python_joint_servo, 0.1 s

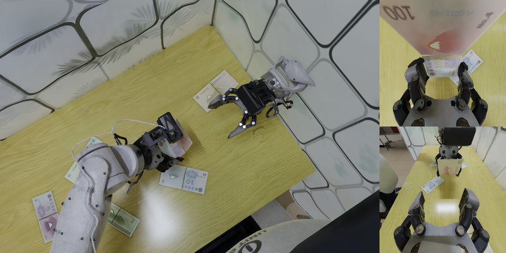R joints -26 -28 -4 -86 -60 -46 -37, 349 -136 146, 1 97 -25, 100 -1 -1, 89. L joints 48 -62 -34 -89 49 -44 -45, 371 0 83, -1 -65 -76, -100 0 2, 74. Camera 224 33 912, 20 -12 -97, -53 -85 0
right.servo_j([-0.460, -0.484, -0.074, -1.498, -1.053, -0.798, -0.646])
right.gripper.move(0.089)
left.servo_j([0.838, -1.076, -0.594, -1.555, 0.859, -0.773, -0.785])
left.gripper.move(0.074)

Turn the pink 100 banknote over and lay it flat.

right.servo_j([-0.321, -0.393, -0.109, -1.666, -0.905, -0.823, -0.281])
right.gripper.move(0.088)
left.servo_j([0.645, -1.183, -0.462, -1.477, 0.734, -0.678, -1.159])
left.gripper.move(0.064)
